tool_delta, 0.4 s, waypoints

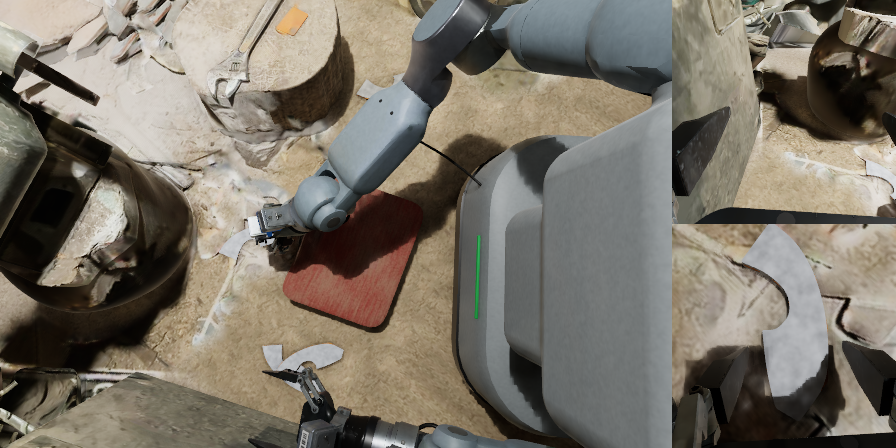R -179 1033 67, -49 86 -13, -24 1 97, 71. L -131 690 -217, -94 27 18, 19 0 98, 101. Camera 1058, -1 100 9, 100 1 0

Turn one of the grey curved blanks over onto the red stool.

R493502512499500500499
